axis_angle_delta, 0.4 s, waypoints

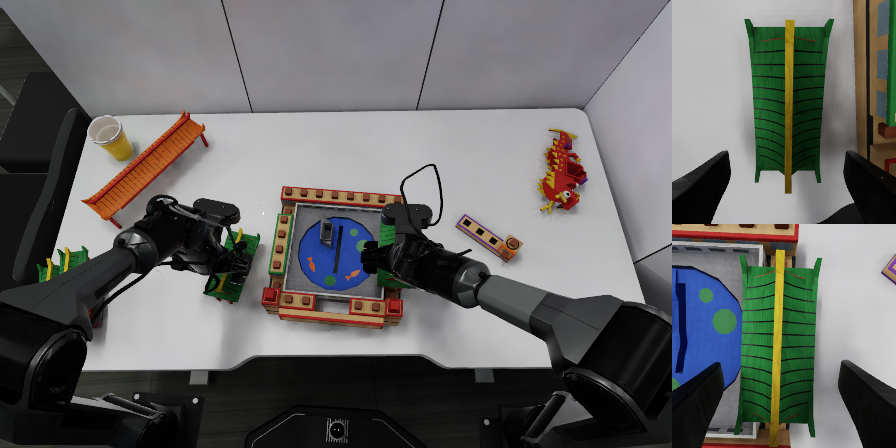R 286 -104 102, 38 -1 -92, -3 -100 -1, 85. L 262 226 87, 3 -1 -100, -23 -97 0, 86. Camera 2 -5 852, 42 2 -91, 1 -100 -2

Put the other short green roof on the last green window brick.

right position: 0.9 -4.0 7.2; rotation: 0.10 -0.22 0.97 17.3; gripper: 8.6
left position: -0.6 0.1 -0.6; rotation: 0.33 0.94 0.01 1.6; gripper: 8.6
